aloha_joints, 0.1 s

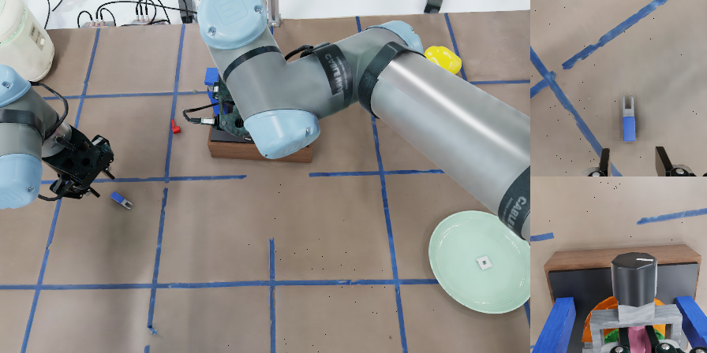R joints 115 -65 86 -126 -97 -150, 605 18 194, 28 -1 -96, 10 100 2, 16. L joints -76 -104 -116 -53 87 138, 512 349 72, -4 -7 -100, -84 54 0, 42. Camera 177 -28 802, 42 4 -91, -1 -100 -5
[-1.318, -1.816, -2.025, -0.927, 1.527, 2.404, 0.47, 2.014, -1.127, 1.493, -2.200, -1.701, -2.618, 0.19]

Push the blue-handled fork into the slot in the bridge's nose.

[-1.320, -1.838, -2.038, -0.892, 1.527, 2.402, 0.32, 2.014, -1.127, 1.493, -2.200, -1.701, -2.618, 0.06]
